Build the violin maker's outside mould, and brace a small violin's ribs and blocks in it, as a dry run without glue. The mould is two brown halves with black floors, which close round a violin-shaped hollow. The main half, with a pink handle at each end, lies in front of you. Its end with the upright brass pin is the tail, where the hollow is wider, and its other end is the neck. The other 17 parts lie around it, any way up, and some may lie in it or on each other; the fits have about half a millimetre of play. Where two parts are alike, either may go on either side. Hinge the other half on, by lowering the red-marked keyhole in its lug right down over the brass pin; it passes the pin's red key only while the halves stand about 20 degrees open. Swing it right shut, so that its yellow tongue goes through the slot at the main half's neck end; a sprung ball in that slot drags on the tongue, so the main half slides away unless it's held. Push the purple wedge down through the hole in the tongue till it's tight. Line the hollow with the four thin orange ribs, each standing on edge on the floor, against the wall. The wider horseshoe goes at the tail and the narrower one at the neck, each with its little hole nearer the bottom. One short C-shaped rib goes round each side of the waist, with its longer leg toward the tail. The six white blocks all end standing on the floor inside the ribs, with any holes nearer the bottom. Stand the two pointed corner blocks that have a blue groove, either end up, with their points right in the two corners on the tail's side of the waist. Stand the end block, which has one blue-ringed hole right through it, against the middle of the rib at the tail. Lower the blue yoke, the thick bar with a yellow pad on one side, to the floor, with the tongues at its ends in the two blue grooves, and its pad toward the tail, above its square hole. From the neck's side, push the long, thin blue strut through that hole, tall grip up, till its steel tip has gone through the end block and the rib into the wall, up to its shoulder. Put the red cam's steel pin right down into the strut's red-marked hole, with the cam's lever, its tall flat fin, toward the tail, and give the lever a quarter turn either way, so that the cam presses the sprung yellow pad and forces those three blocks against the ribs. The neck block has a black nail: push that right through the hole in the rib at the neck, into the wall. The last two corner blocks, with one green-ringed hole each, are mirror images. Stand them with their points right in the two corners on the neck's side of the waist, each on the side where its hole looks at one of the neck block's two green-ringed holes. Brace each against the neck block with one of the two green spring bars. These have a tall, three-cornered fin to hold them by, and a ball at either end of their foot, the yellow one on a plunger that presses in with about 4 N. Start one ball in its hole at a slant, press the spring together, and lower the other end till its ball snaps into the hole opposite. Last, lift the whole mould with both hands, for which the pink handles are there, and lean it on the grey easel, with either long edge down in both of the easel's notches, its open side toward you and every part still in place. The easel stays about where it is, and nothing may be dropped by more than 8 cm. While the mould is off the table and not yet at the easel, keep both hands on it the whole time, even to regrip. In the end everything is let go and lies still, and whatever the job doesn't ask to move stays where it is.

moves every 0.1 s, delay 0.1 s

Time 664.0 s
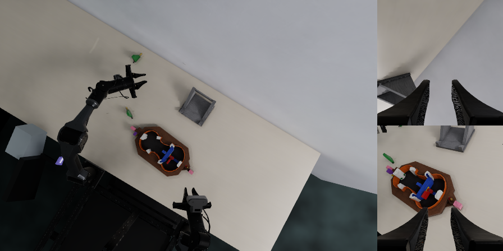C585 R500767202483572567595530493029 L441798338573555541488451586030

L475510531489479489500
L475510530488479488500
L474511529488479488500
L474512529488478488500
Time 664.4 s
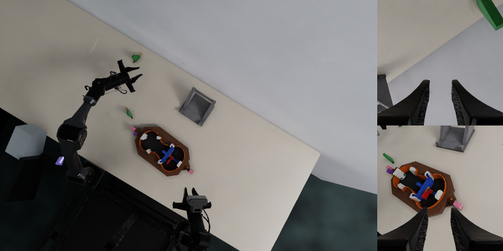C585 R500767202483572567595530493029 L434800347569552551464464586030

L473513529488478488500
L473514528489479488500
L480511520492485491500
L483512518493487492500
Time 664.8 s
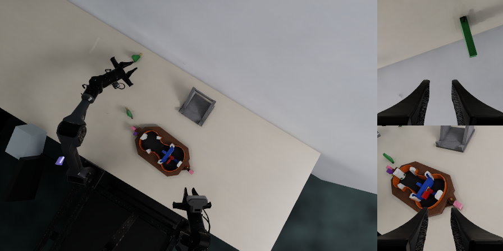C585 R500767202483572567595530493029 L426802355563550559442480579030

L485512517494487493500
L485512517494487493500
L487511514495489494500
L489511513496491495500
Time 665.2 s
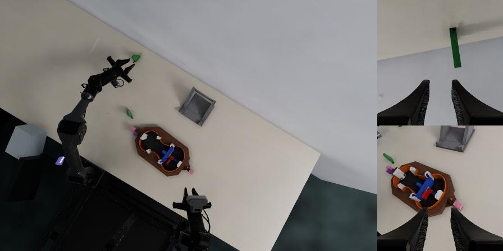C585 R500767202483572567595530493029 L422805360560549563432489573030

L493510512496493496500
L494510511497494497500
L495510510497494497500
L495512510497495498500
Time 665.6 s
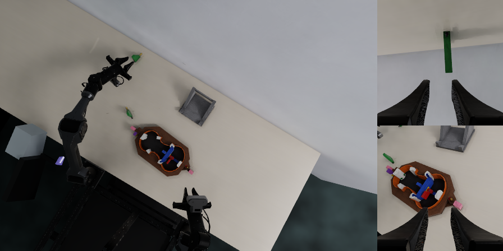C585 R500767202483572567595530493029 L421806363558549565427495569030

L494512510497494498500
L495510508497495498500
L495509505498496500500
L496507504
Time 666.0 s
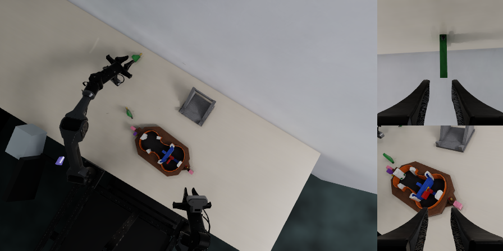C585 R500767202483572567595530493029 L420808365557549567425498566030

L496507503
L497506502
L497507502
L497507502
